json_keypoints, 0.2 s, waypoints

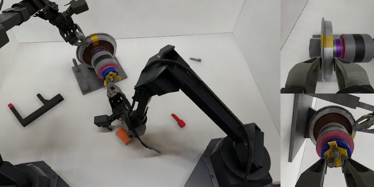R 347 42 99, 95 31 0, -8 24 97, 19. L 516 125 182, 14 -47 -87, -95 -30 1, 23. Camera -119 -3 715, 56 -8 -83, -15 -99 -1
{"right": {"points": [232.6, 4.6, 99.1, 348.1, 37.5, 80.3, 345.0, 46.8, 118.3]}, "left": {"points": [498.8, 181.2, 286.2, 494.9, 118.5, 181.7, 536.1, 131.4, 181.3]}}

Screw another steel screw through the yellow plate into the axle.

{"right": {"points": [233.4, 4.8, 101.1, 348.5, 39.2, 82.7, 345.5, 47.4, 120.4]}, "left": {"points": [498.8, 181.2, 286.2, 505.7, 121.9, 181.6, 525.3, 128.0, 181.4]}}
